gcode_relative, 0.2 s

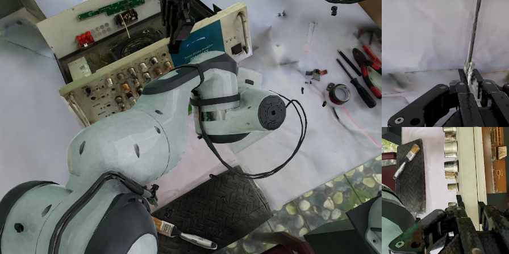R 566 -37 260, -45 38 -81, 88 2 -48, 19. L 493 -119 17, 50 6 -87, -12 99 0, 13. Camera 168 108 974, 28 -14 -95, -43 -90 0

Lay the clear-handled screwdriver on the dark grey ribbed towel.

T1 G91 G1 X0.0 Y0.0 Z0.0 A0.0 B0.0 C0.0 S0.1
T2 G91 G1 X-7.8 Y0.4 Z10.4 A0.0 B-0.1 C0.1 S0.3
